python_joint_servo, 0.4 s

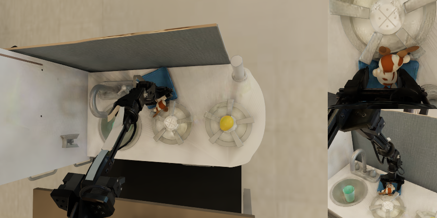R joints 0 52 -5 0 42 -22, 401 -4 32, 3 -1 -100, -38 92 -2, 48. Camera 353 -245 732, 2 31 -95, 2 -95 -31
arm.servo_j([-0.003, 0.908, -0.089, -0.001, 0.726, -0.378])
arm.gripper.move(0.048)

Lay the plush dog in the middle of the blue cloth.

arm.servo_j([0.011, 0.901, -0.078, -0.004, 0.710, -0.377])
arm.gripper.move(0.045)
